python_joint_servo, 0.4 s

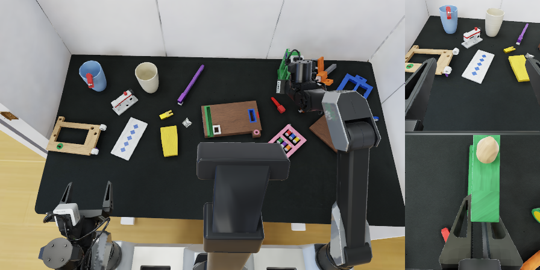R joints 11 130 -84 -12 -10 5, 561 -247 65, 71 0 -71, 1 -100 0, 12. L joints 1 1 -2 -3 1 -4, 135 332 237, 99 3 -13, 3 -100 5, 95. Camera -30 40 968, 39 1 -92, 1 -100 -1
right.servo_j([0.191, 2.272, -1.474, -0.206, -0.172, 0.085])
right.gripper.move(0.012)
left.servo_j([0.011, 0.010, -0.029, -0.044, 0.016, -0.062])
left.gripper.move(0.095)

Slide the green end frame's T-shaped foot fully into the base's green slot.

right.servo_j([0.206, 2.212, -1.528, -0.089, -0.181, 0.084])
right.gripper.move(0.000)
left.servo_j([-0.044, 0.208, -0.177, -0.052, 0.009, -0.028])
left.gripper.move(0.040)
